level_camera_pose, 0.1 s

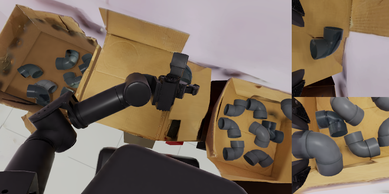R 639 800 114, 0 100 0, 44 0 90, 58. L 148 772 261, 35 82 45, 91 -20 -36, 82. Camera 864, 0 97 24, 100 0 0
R660700278500600500544500590058 L537693315535582545591480464082

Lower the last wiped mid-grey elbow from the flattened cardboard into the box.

R660700279501600500544500590017
